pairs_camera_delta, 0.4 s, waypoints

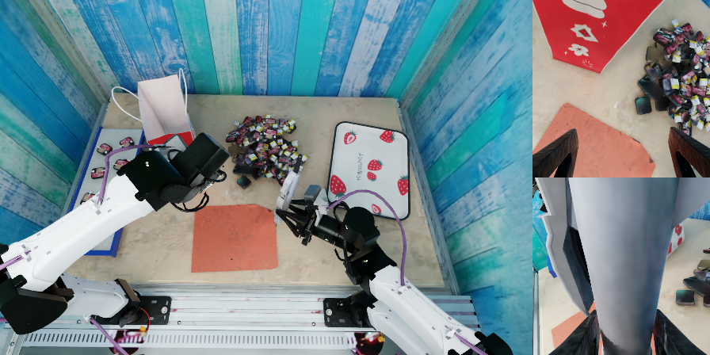R 43 75 695, -87 -38 31, 49 -62 61, 32. L -163 -11 691, -7 -14 99, 80 -60 -3, 61. Camera 839, 2 -47 -88

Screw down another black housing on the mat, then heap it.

R: position x=+0 y=+0 z=+0 rotation rx=-0.1 ry=+0.0 rz=+0.0 grip=-32 | L: position x=-169 y=+62 z=+10 rotation rx=-1.4 ry=-25.8 rz=-17.8 grip=+1
